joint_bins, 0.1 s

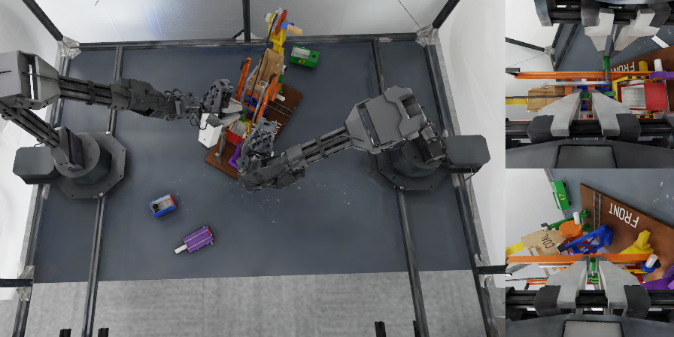R joints 12 34 -6 -49 93 -129, 56 -32 122, 81 -19 -56, -49 32 -81, 9. L joints 14 2 42 8 -16 60, 108 16 151, 18 -87 -46, -50 33 -80, 9. Camera -319 -13 968, 30 1 -95, -2 -100 -1

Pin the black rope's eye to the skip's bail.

128 128 128 128 128 128 0 129 128 128 130 128 126 0
